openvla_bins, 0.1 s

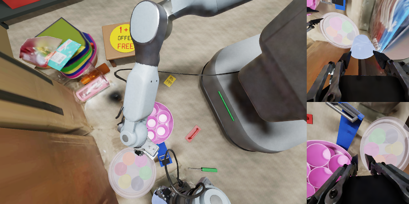R -40 259 783, 9 50 86, -60 72 -35, 23. L 30 394 590, -37 47 80, 61 77 -17, 65. Camera 937, 0 -21 -98

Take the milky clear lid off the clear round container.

128 129 132 128 128 128 58 128 128 128 128 128 128 153
